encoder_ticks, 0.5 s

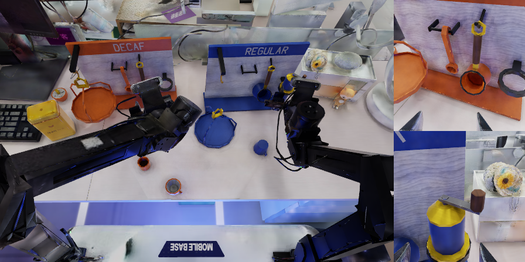R joints 3 97 39 50 13 2, 465 -310 150, 97 -17 -16, -17 -99 0, 54. L joints -46 101 71 -23 -67 -47, 387 130 180, 80 47 -37, 48 -87 -6, 45. Camera 0 -5 716, 48 -2 -88, 1 -100 2
2087,3152,2488,2621,2199,2075,54,1527,3194,2858,1786,1290,1510,45

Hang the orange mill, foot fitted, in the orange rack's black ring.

2087,3152,2488,2621,2199,2075,55,1408,2975,2473,2027,1292,1558,58
